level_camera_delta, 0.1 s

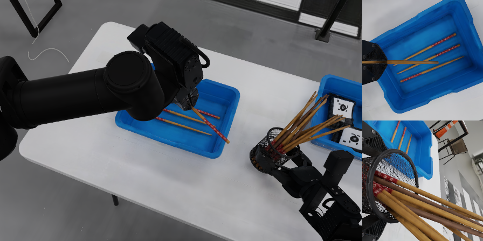R 240 741 309, -35 41 84, 91 36 20, 86. L 18 630 378, 14 98 15, 70 -21 68, 6. Camera 835, 0 89 46, 100 0 0

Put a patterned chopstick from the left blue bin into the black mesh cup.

R500500500500500500459 L551476484518531504494
